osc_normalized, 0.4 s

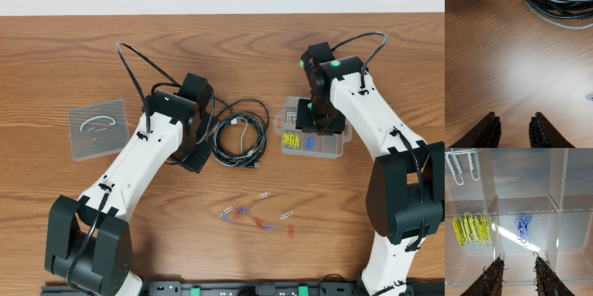R 376 -155 75, -2 0 -100, -14 -99 1, 17. L 291 133 113, -1 1 -100, -48 -88 0, 17. Camera 41 30 897, 34 3 -94, 1 -100 -3

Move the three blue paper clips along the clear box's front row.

[0.000, 0.000, 0.000, 0.000, 0.000, 0.000, 0.58, 0.003, -0.003, -0.002, 0.000, 0.000, 0.000, 0.58]
